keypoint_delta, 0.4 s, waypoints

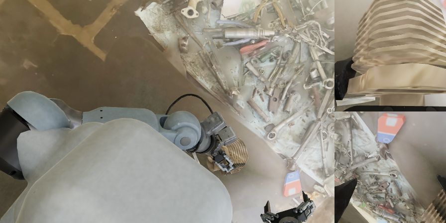R 341 1223 -47, 18 82 54, -88 38 -29, 101. L 186 1288 73, 50 85 -17, 41 -41 -81, 93. Camera 1373, 0 99 16, 100 0 0

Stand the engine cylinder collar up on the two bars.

R500500500503498501496502499 L497483507489511521473501455
